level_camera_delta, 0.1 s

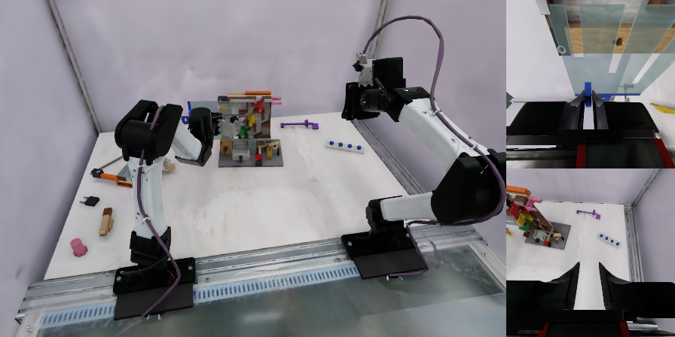R 293 455 823, -19 44 88, 98 0 21, 38. L -187 520 939, -2 -1 100, 0 100 1, 12. Camera 727, 0 63 77, 100 0 0

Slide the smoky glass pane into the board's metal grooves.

R500500500500500500501 L512502501499501500488
